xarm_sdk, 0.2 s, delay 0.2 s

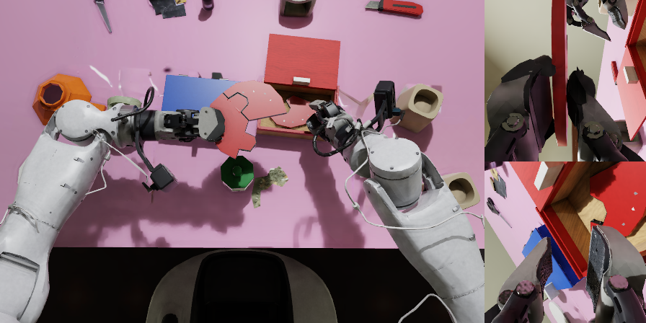R 484 -140 101, 64 40 -65, -57 -32 -76, 25. L 423 50 182, 0 -100 1, -1 -1 -100, 7. Camera 229 3 925, 17 0 -98, 2 -100 0
right.set_servo_cartesian([484.4, -140.5, 101.5, -130.9, 0.9, -59.2])
right.set_gripper_position(179)
left.set_servo_cartesian([422.9, 49.7, 182.3, -89.4, -0.3, -179.9])
left.set_gripper_position(51)

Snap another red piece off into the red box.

right.set_servo_cartesian([469.5, -137.2, 130.8, -120.6, 3.7, -47.1])
right.set_gripper_position(217)
left.set_servo_cartesian([422.1, 49.9, 180.9, -89.7, -0.4, -180.0])
left.set_gripper_position(0)
